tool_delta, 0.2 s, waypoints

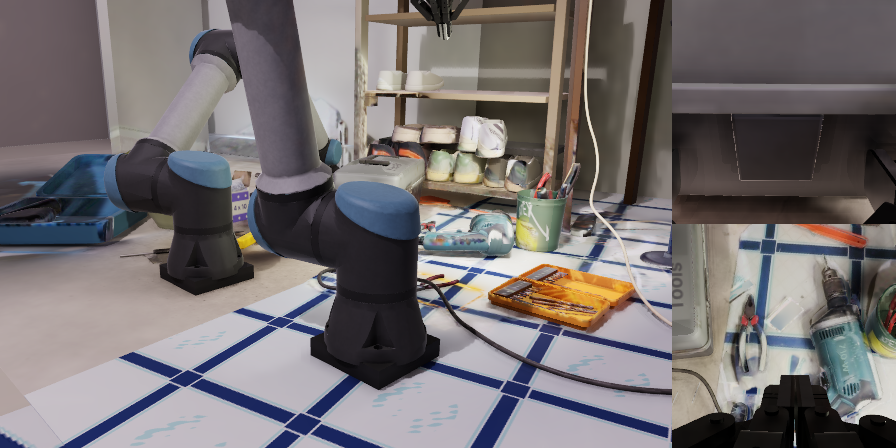R 227 -81 1263, 23 87 44, 89 0 -46, 1. L 70 360 1751, 79 53 -29, -35 0 -94, 85. Camera 414, 0 26 97, 100 0 0

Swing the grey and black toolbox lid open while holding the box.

R500500500500500500499 L503500504499500501500
